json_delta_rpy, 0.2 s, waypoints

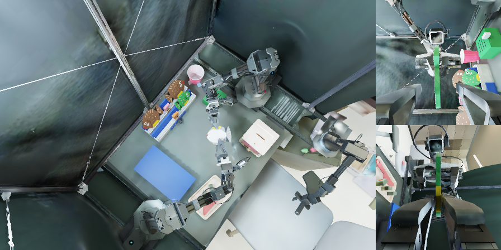R 25 -96 278, -77 63 2, 3 1 100, 7. L -28 -48 279, 70 -71 -2, -2 1 -100, 55. Camera -40 195 1511, 14 -17 -97, -78 -62 -1

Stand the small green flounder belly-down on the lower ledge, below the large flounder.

{"right": {"rotation": {"roll": 0.0, "pitch": -0.1, "yaw": -0.1}, "grip": 0.00}, "left": {"position": {"x": -0.1, "y": -0.1, "z": 2.4}, "rotation": {"roll": -0.7, "pitch": 0.0, "yaw": 0.0}, "grip": 0.91}}
